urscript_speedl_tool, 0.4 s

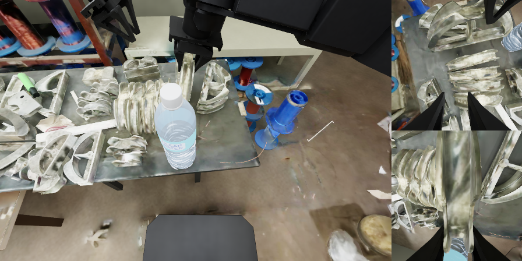R -20 279 331, -25 97 -1, 97 25 5, 30. L -151 244 410, 47 88 -8, -16 0 -99, 29. Base. Camera 456, 0 87 50, 100 0 0

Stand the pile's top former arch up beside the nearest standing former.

speedl(in_tool([-0.008, -0.006, -0.001, -0.39, -0.01, -0.10]), a=5) # right
rq_move(255) # right
speedl(in_tool([-0.020, -0.013, -0.023, -0.02, -0.39, 0.04]), a=5) # left
rq_move(178) # left
set_base([0.000, 0.000, 0.000])
